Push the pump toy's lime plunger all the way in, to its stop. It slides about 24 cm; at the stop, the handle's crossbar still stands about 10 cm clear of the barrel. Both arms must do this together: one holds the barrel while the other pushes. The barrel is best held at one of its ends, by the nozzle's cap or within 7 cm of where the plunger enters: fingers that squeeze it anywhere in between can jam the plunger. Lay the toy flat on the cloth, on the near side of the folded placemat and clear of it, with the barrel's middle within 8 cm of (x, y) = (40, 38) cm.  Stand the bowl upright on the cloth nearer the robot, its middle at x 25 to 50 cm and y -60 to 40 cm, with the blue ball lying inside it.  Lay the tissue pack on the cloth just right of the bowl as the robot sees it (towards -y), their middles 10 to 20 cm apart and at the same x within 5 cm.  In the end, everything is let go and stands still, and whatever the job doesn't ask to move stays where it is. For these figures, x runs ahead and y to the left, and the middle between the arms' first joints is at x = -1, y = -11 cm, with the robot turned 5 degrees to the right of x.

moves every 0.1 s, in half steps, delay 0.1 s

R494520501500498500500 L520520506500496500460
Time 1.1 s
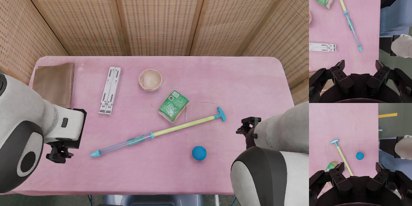C568 R564643267498600503490503401085e557561148 L438646272499600498494498400085e433560157

R490540504500496500500 L539540514501492497460
R479578508499492498500 L572576526502486496463
R474598511499490498500 L587594531501480495472
R471610513499490498500 L595602533501480495480
R473608514500490500500 L595598536501480495490
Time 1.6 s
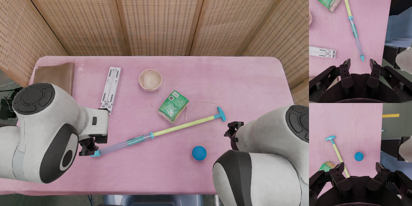C568 R559663268500600502497502400085e557558157 L455665277502600499508499400046e435556170

R472608512498490501500 L593594537502480496500
R471608513498488501500 L595594533502480496500
R471606513499488498500 L596594535501480495500
R473602514500490500500 L592594535501480495500
R480578510500494500500 L572576529502484496500
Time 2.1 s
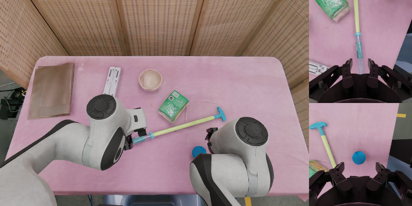C568 R552691271500600500508500400085e558553179 L480690286507600501527499404044e441554197

R486556508500496500500 L553554522503488498500
R491520505 L522520510502494499500
R497504502 L508504505
hold
hold
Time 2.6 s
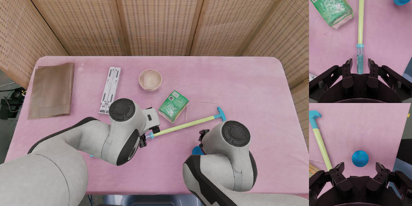C568 R550698272500600500510500400085e557553193 L486697289508600503532500405044e444557213

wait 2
R500518500 L498524501
R498538501 L496548500
R498562501 L499580503
R498570504 L505592504
R499554505 L508572505
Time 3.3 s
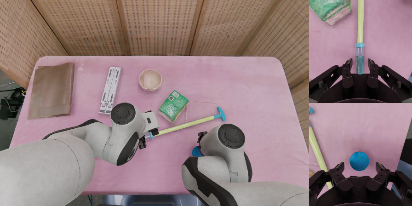C568 R550707271500600499509499400085e557555201 L486708288508600502532499405044e445559220

R499536505 L508546505
R500514504500500500460 L503514505500500500460
R501506502500500500460 L503504501500500500460
R499502503502500499460 L503502501500500500460
R499502503500500500460 L502502499500500500468
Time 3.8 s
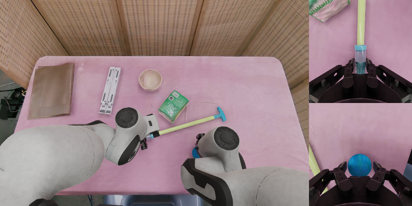C568 R550714271500600500509500400067e557557210 L487716289508600502532500405030e447564230

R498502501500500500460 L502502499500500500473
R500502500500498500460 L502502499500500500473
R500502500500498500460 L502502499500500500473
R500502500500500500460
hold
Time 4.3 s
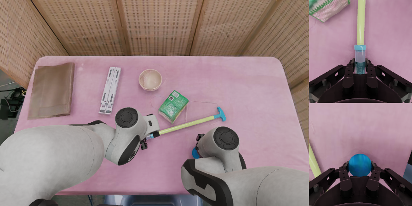C568 R550714271500600500510500400053e557556206 L487716289508600502532500405027e446563227

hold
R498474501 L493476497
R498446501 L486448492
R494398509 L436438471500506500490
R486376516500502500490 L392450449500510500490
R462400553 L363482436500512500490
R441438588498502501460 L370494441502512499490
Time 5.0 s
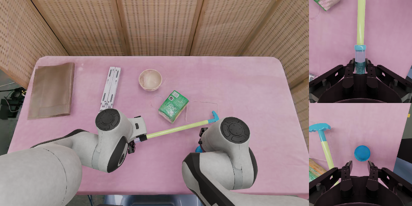C568 R549693275501600501509501400038e557553190 L471707282507600501527499404027e442557215

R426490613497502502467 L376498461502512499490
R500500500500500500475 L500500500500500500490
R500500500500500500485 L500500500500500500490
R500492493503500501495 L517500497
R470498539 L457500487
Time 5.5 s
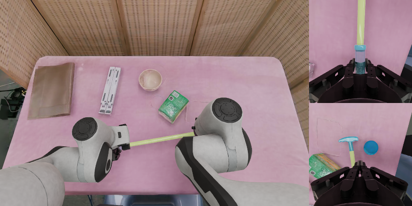C568 R540687288500600502508502400001e556553193 L457707275508600501521499402027e440555207

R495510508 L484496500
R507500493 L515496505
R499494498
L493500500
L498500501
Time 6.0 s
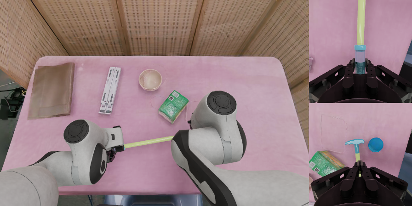C568 R540688288500600501508501400001e556554196 L455706275508600501521499402027e439554206

hold
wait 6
R508508490500500500540 L475498506500502500490
R516514481499500498540 L453498512500504500490
R532528464499500498540 L412498521500506500490
R543534455500500500540 L392498526500510500490
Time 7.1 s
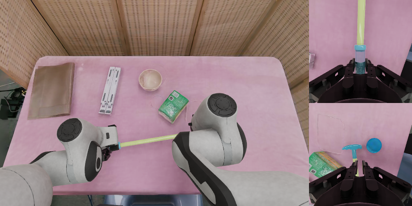C568 R542691285500600499508499400023e556554196 L446706277508600502518500402027e437555207

R549538449500500500540 L379498529500510500490
R547536450500500500540 L382498530500510500490
R534526463500500500540 L387500529500512500490
R524518474500500500534 L384504529499512498490
R511526491502500499524 L401526523497510499490
